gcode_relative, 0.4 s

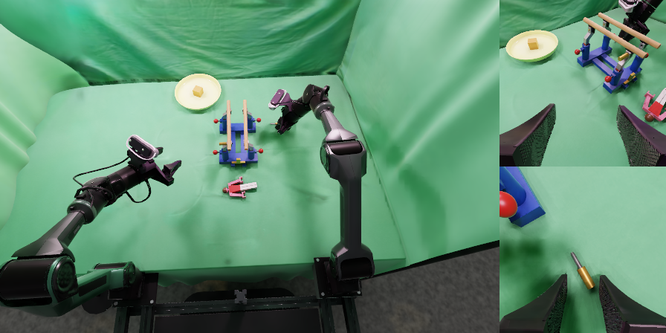R 533 -184 19, 20 36 -91, 86 -51 -1, 35. L 319 184 155, 67 -55 -50, -62 -78 1, 70. Camera -89 -36 883, 45 -2 -89, -3 -100 1

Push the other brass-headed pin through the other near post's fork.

T1 G91 G1 X1.2 Y1.7 Z-7.1 A0.0 B0.0 C0.0 S34.5
T2 G91 G1 X0.0 Y0.0 Z0.0 A0.0 B0.0 C0.0 S69.8
